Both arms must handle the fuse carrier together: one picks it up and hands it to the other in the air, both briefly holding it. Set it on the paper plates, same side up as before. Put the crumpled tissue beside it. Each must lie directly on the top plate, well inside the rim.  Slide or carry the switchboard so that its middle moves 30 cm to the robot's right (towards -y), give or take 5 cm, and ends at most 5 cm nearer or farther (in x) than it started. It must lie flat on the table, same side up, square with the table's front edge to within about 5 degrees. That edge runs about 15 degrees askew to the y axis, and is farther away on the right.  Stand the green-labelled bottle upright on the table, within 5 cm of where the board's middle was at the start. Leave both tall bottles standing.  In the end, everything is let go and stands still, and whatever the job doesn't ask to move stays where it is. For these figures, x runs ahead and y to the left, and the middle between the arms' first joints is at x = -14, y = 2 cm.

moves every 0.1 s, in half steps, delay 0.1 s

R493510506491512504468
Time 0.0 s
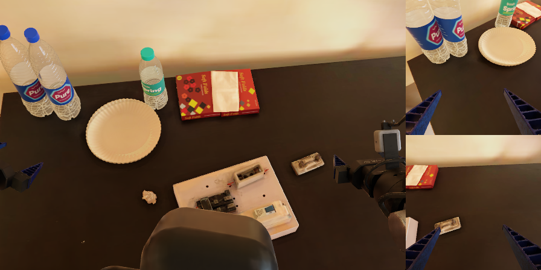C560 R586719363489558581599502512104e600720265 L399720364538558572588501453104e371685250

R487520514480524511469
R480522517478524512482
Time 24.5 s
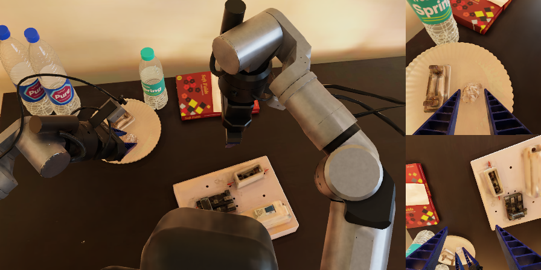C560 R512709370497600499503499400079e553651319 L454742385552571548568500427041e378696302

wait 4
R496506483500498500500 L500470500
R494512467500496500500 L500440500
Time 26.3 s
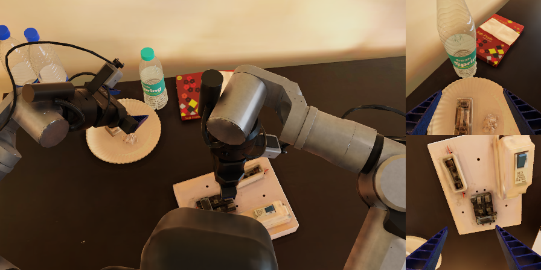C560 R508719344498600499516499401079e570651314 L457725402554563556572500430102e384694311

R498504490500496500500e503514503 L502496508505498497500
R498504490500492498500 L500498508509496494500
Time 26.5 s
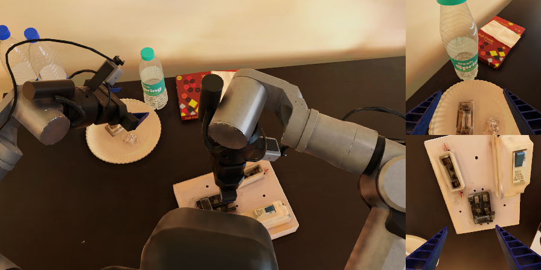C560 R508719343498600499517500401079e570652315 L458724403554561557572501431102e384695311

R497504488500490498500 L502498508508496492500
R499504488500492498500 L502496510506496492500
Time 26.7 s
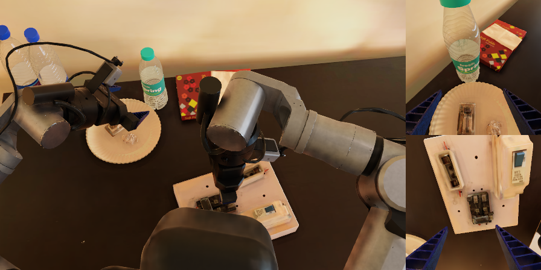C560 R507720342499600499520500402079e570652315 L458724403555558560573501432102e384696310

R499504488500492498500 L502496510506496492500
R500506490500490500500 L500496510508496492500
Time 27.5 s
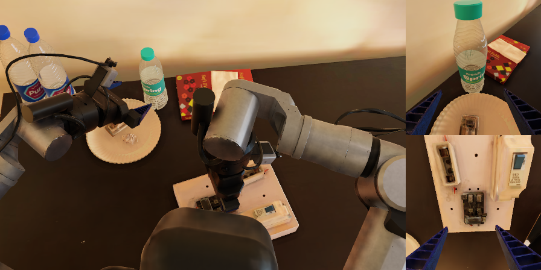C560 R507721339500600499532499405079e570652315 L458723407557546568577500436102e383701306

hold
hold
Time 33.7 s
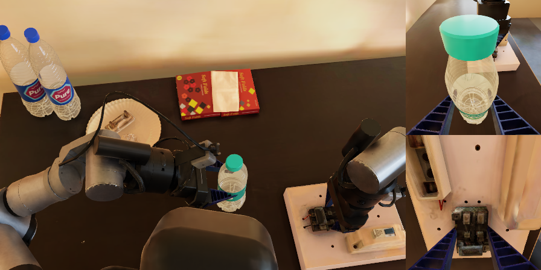C560 R574740330500600499514499401048e610660276 L518718341589545507507501400052e399709319

R544498495 L505550488
R532498496 L501536498
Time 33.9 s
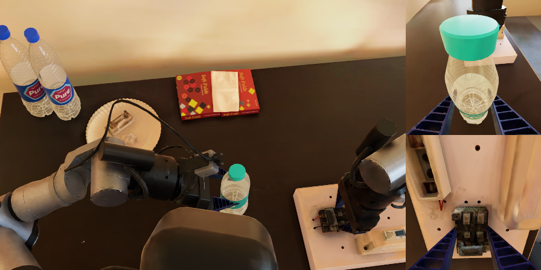C560 R579740330500600499512499401048e611660273 L519723340589546505505500400052e399711317

R516498498500502500527 L500518500500500500533
R506498501500502500527 L500508498500500500533
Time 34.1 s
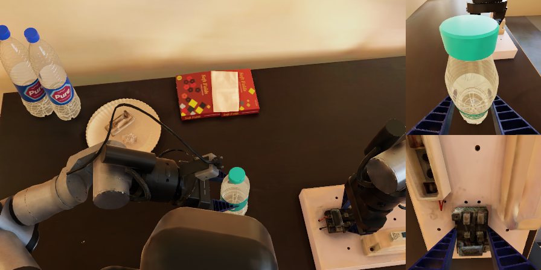C560 R581740330500600499512499401052e611660272 L519725340589545505505500400058e399712317

R500498502500500500522 L500504498500500500526
L500502498498500500508
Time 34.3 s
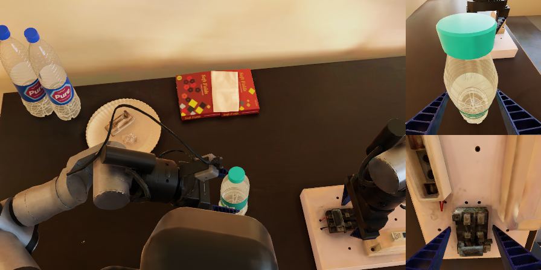C560 R581740330500600499511499401073e611660272 L519725340589545505505500400083e399713316

hold
hold
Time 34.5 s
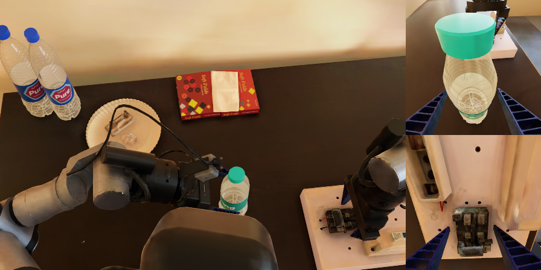C560 R581740330500600499512499401073e611660272 L519725340589545504505500400084e399713316

hold
hold
R500454500 L473472498500500500519
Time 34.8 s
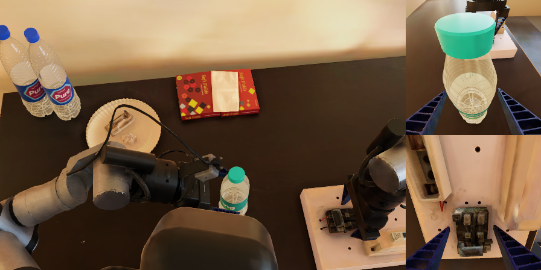C560 R581739330500600499512499401073e611659272 L519725340589545504505500400084e398712316

R500410500 L446440497500500500519
R502388508504502499530 L435424502504498499510
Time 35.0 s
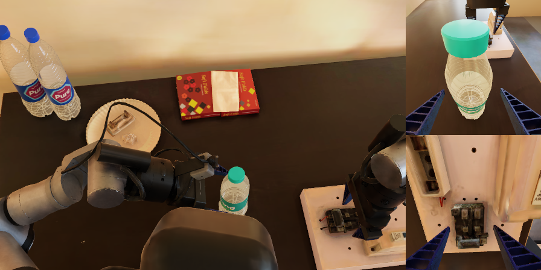C560 R581731329500600498512498401073e611658272 L513719339589546504505499400101e395708315

R501388506504502499530 L434426500
R499434506504500499517 L461458501
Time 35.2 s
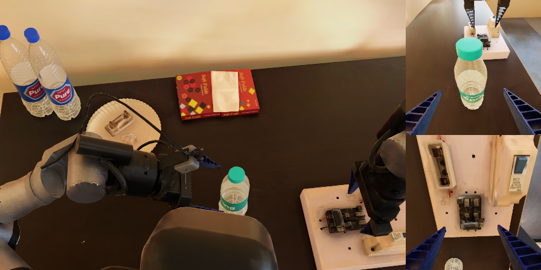C560 R582719329500600498511498401101e610656272 L506711339589545504505499400102e390704314

R497482505 L491488504
hold
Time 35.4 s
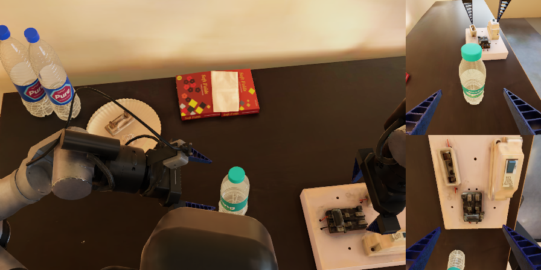C560 R581716330500600500512500401103e610655273 L505710339589545505506500400102e388702313

hold
hold
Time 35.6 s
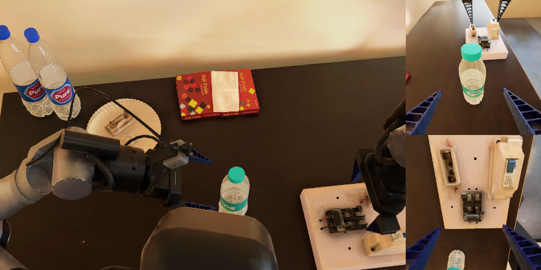C560 R581716330500600500512500401103e610655273 L505710339589545505506500400102e388702313

hold
hold
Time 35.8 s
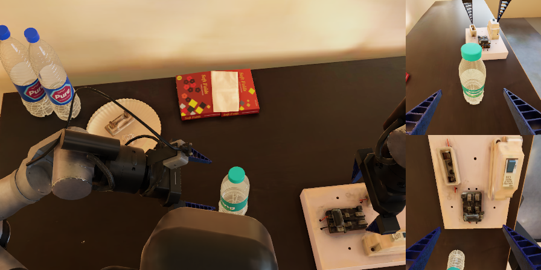C560 R581717330500600500512500401103e610655273 L505710339589545505506500400102e388702313

hold
hold
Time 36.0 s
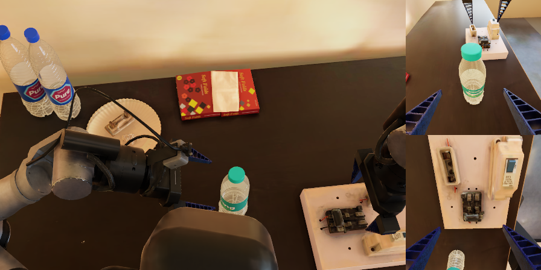C560 R581717330500600500512500401103e610655273 L505710339589545505506500400102e388702313

hold
hold
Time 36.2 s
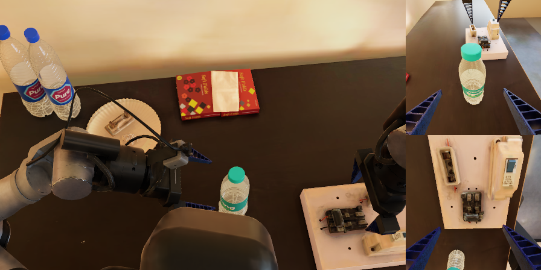C560 R581717330500600500512500401103e610655273 L505710339589545505506500400102e388702313

hold
hold
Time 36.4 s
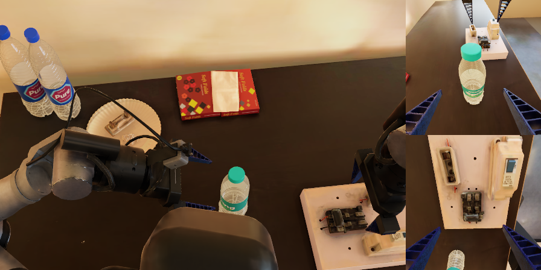C560 R581717330500600500512500401103e610655273 L505710339589545505506500400102e388702313

hold
hold
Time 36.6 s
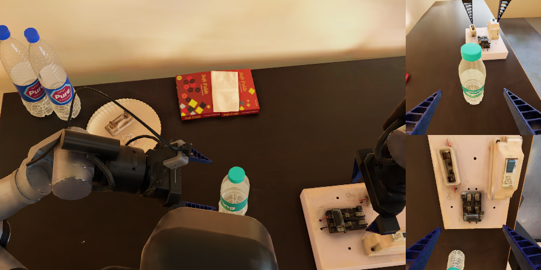C560 R581717330500600500512500401103e610655273 L505710339589545505506500400102e388702313

done
